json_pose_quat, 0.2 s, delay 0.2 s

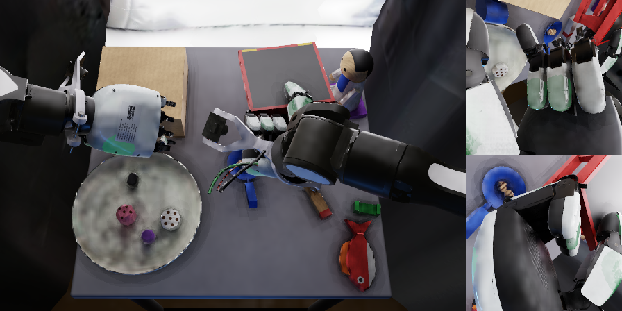R 522 -89 100, 74 -60 -29, 11 -32 94, 15, tips 37 91 72, 38 50 78, 11 74 12, 24 73 -4, 37 72 -19. L 473 148 63, -17 1 -99, -1 -100 0, 37, tips 50 -105 61, 49 -43 64, 29 -76 1, 46 -71 -7, 57 -73 -27. Camera 149 0 702, 41 0 -91, 0 -100 0
{"right": {"position": [0.522, -0.089, 0.100], "rotation": [0.513, 0.754, 0.277, 0.304], "gripper": 0.015, "thumb": [0.037, 0.091, 0.072], "index": [0.038, 0.050, 0.078], "middle": [0.011, 0.074, 0.012], "ring": [0.024, 0.073, -0.004], "little": [0.037, 0.072, -0.019]}, "left": {"position": [0.473, 0.148, 0.063], "rotation": [0.003, -0.996, 0.005, 0.086], "gripper": 0.037, "thumb": [0.050, -0.105, 0.061], "index": [0.049, -0.043, 0.064], "middle": [0.029, -0.076, 0.001], "ring": [0.046, -0.071, -0.007], "little": [0.057, -0.073, -0.027]}}

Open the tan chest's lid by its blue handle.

{"right": {"position": [0.522, -0.086, 0.100], "rotation": [0.510, 0.754, 0.277, 0.308], "gripper": 0.000, "thumb": [0.037, 0.090, 0.072]}, "left": {"position": [0.473, 0.148, 0.064], "gripper": 0.043}}
